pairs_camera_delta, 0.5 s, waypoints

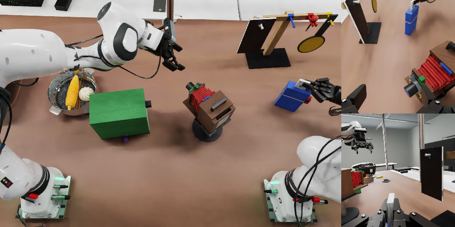R 597 -131 1037, -90 -39 20, 44 -80 41, 11. L 46 -216 941, 69 25 68, 9 90 -42, 89. Camera 1105, 1 -42 -91

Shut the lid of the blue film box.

R: position x=+12 y=+2 z=+3 rotation rx=+1.1 ry=-4.5 rz=+0.4 grip=-11 | L: position x=+0 y=+0 z=+0 rotation rx=-0.4 ry=-0.5 rz=+0.1 grip=+1
